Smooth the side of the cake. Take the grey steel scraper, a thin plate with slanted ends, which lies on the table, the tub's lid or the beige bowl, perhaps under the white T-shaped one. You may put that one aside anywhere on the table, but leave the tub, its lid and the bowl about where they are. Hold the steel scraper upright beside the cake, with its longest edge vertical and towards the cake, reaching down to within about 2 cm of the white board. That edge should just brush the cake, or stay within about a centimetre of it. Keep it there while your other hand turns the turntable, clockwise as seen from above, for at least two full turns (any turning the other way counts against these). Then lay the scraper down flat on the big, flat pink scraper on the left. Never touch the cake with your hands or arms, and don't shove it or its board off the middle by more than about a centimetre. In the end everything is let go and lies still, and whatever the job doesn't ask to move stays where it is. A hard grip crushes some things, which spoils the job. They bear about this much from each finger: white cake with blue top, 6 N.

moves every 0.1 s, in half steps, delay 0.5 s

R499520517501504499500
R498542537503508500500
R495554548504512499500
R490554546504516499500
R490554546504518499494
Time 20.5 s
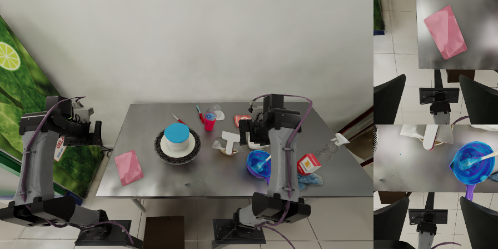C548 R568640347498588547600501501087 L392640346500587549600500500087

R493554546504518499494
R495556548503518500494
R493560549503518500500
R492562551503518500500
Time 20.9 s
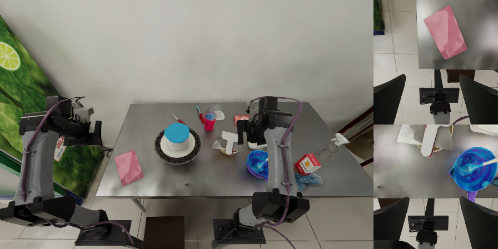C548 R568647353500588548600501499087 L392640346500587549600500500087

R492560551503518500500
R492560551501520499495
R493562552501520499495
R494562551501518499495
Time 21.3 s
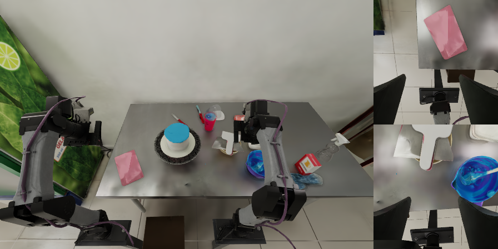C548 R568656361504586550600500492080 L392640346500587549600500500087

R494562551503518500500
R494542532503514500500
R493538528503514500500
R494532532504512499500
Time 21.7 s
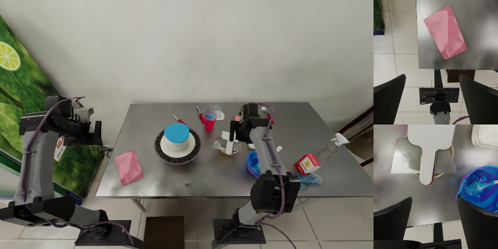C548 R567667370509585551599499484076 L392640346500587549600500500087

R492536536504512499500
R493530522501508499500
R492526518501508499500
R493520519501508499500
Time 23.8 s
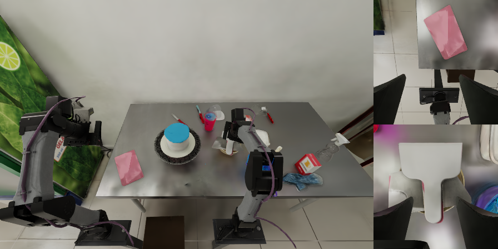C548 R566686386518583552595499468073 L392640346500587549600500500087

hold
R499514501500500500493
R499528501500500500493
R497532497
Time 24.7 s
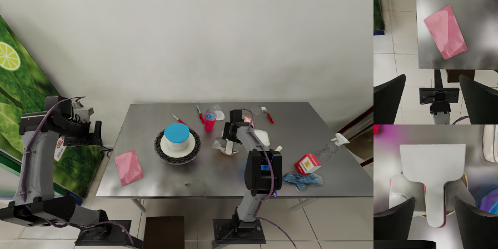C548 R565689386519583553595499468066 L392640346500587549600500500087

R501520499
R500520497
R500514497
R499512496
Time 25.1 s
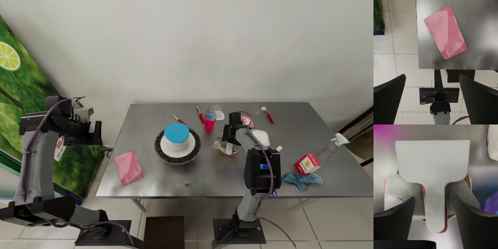C548 R565693386519583552595499468066 L392640346500587549600500500087

R499512493
R499512493
R500512494
R499512493
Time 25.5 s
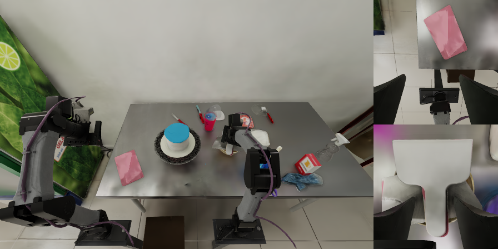C548 R565695387519582553595499468066 L392640346500587549600500500087

R499512493
R499512493
R499510493
R499510493
R500510494
R500510494
R500510494
R500510494496500501462
R499510493496500501462
R499510493496500501479
R497510494496500501487
R497510494496500501487
R497510494496500501487
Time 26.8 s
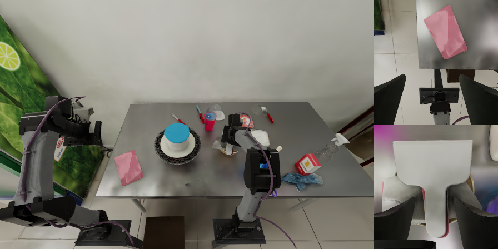C548 R565695387520582554595499467058 L392640346500587549600500500087

R497492494
R497474494
R499456499
R498438507
R499422517510498499490
R501408528516496499490
R501412537520496498490
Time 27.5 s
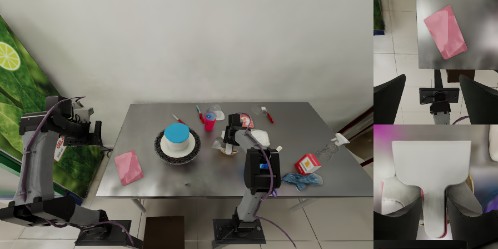C548 R565695386520583553594498467043 L392640346500587549600500500087

R499418541523496498490
R499430535521498500490
R500434533520498498490
R501434534520498498490
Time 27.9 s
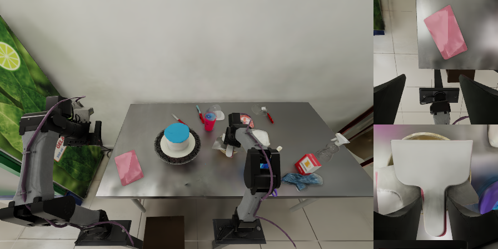C548 R565694381519588544594496466043 L392640346500587549600500500087

R501434534520496498490
R501444528518496500490
R501462516513498499490
R500470508510498499490
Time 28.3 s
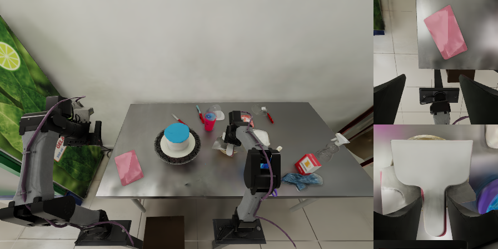C548 R565691382519588544594496466043 L392640346500587549600500500087

R501472507510500499490
R501474507508500500490
R500482506506500500490
R500494503
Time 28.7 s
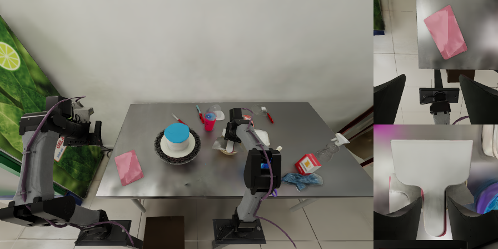C548 R565687385519585548594497467043 L392640346500587549600500500087

hold
hold
R499504499
R500504500
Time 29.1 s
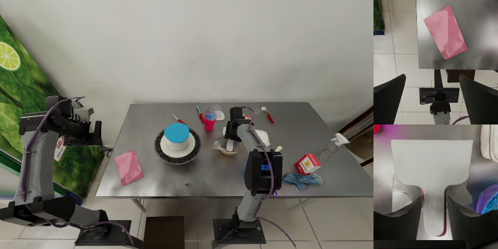C548 R565684386519584551594498467043 L392640346500587549600500500087

R501504499
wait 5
R490508474
R479510449500498500490
R467516425
R462516419499496499490
R465518419
R472522418
R475524418497504497490
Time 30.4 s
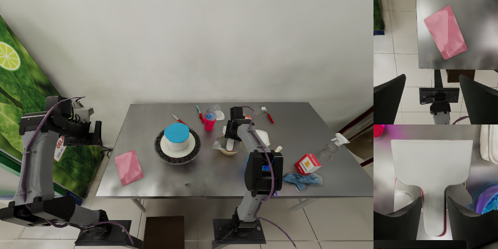C548 R565683385519583553595499467043 L392640346500587549600500500087

R476524419
R476524419497504497490
R476524419497504497490
R478526418496506496490
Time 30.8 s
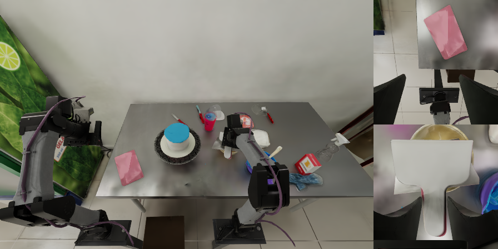C548 R558684373516583554596500472043 L392640346500587549600500500087

R478530418496506496490
R481540425495508494490
R485548433493510495490
R490562450493514495490
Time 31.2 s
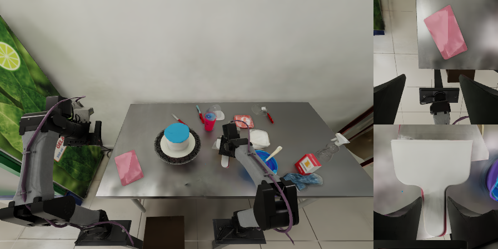C548 R552685361514582555597500475043 L392640346500587549600500500087

R492572461493516495490
R494580478493516495490
R496586487493518495490
R505574488490516492490
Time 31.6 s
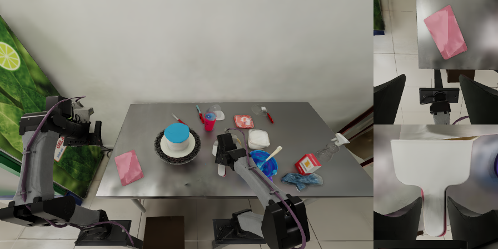C548 R546687350513581557597501477043 L392640346500587549600500500087

R509574484489514491490
R509568486493512493490
R511568485490510492490
R514564480489508491490
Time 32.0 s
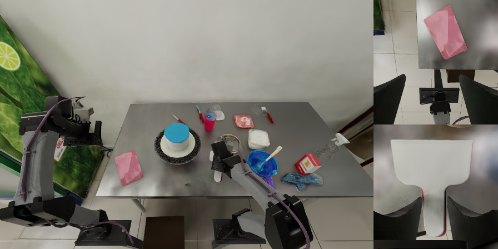C548 R542694347513581557597502474043 L392640346500587549600500500087

R515556481490506492490
R515552478492506491490
R515550478490506492490
R517546477489506491490
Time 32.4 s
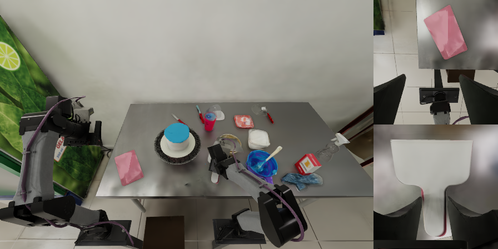C548 R540702348515581557596503471043 L392640346500587549600500500087

R515544478492506491490
R515544478492506491490
R517544477492506491490
R517540477489506491519
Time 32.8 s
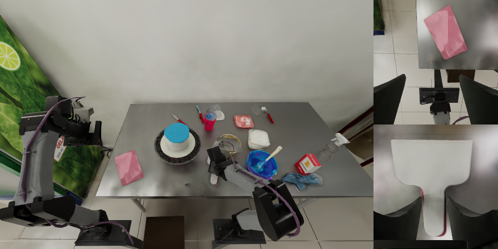C548 R540707348515581556595503470043 L392640346500587549600500500087

R518534478489504491519
R517530480492504491514
R517528480492504491500
R517528480492504491500
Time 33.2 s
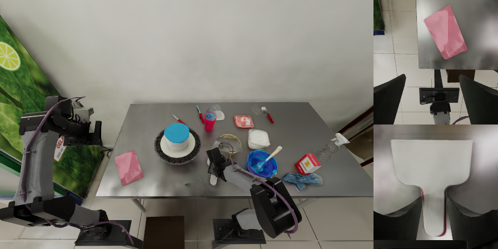C548 R540710348515581556595503470043 L392640346500587549600500500087

R517528477492504491500
R514524482493504493500
R508514490496504496500
R504506496
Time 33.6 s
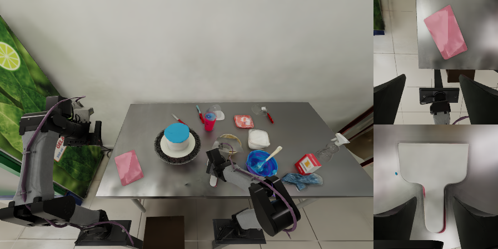C548 R540711348515581556595503469060 L392640346500587549600500500087

R503504497
R503504497
R503504497
R503504497
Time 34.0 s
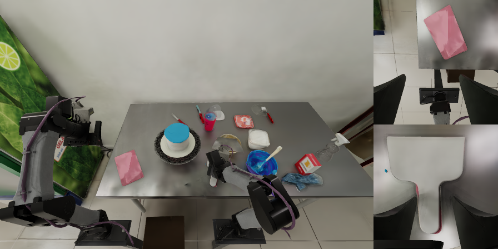C548 R542713346519583553595499468060 L392640346500587549600500500087

R503504497
R503504497
R503504497
R503504497
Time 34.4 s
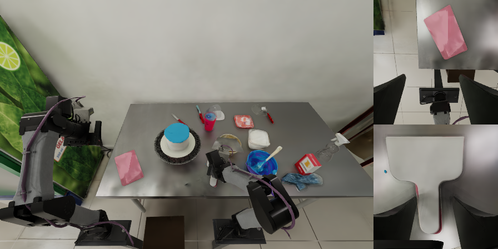C548 R542714346519582553595499467060 L392640346500587549600500500087

R503504497
R503504497
R503476497
R503446497
R498424504504500502500
R490406522515502508500
R482410543530510519500
R480424547537516523500
R481444544541522528500
R484456542542526532500
R490468531539530532500
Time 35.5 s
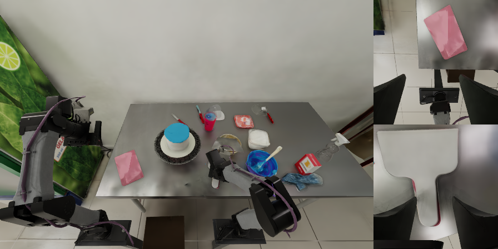C548 R544711341523585547594493467060 L392640346500587549600500500087

R491474526537530532500
R493472528539532532495
R491470526539530532495
R490470525539530532500
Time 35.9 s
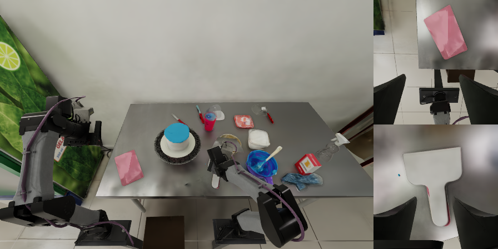C548 R541703348519579559592507460060 L392640346500587549600500500087

R489470526539530532500
R490470528539530532500
R493472525539530532500
R494478524537530532500
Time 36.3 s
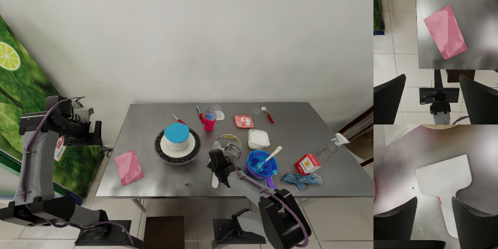C548 R541702352519569570582528451057 L392640346500587549600500500087

R496486522532530530500
R496486522532530530495
R496484522535532530495
R499484523535532530500
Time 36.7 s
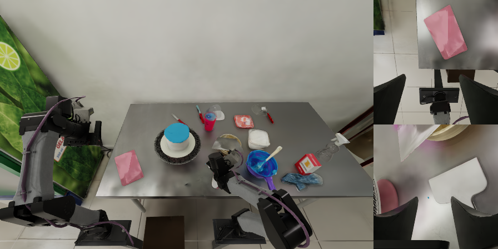C548 R539700357520556580569550448056 L392640346500587549600500500087

R500486521534532529500
R502484520534532529500
R502484520534530529500
R502484520535530530500
